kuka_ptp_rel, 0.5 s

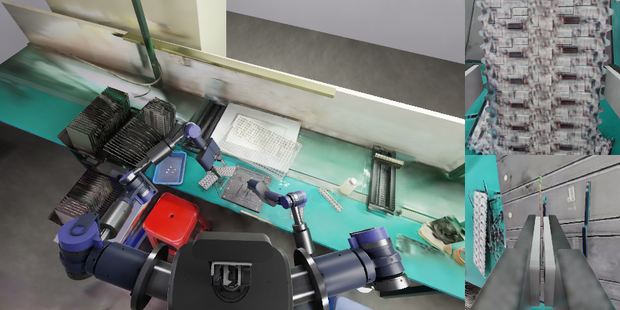R joints 101 -95 -93 -107 11 75 55, 452 -95 77, 55 43 -71, -37 -64 -67, 2. L joints 28 80 -42 -56 -81 86 57, 533 61 112, -27 -52 -81, -95 30 12, 76. Camera -119 6 1272, 54 0 -84, 3 -100 2

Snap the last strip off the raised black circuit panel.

R: PTP_REL {A1 -3.59, A2 2.62, A3 0.68, A4 1.42, A5 2.65, A6 -4.94, A7 -1.18}
R: GRIP(14.1)
L: PTP_REL {A1 6.80, A2 -1.99, A3 -11.25, A4 2.48, A5 -11.35, A6 -3.24, A7 -17.46}
L: GRIP(62.2)
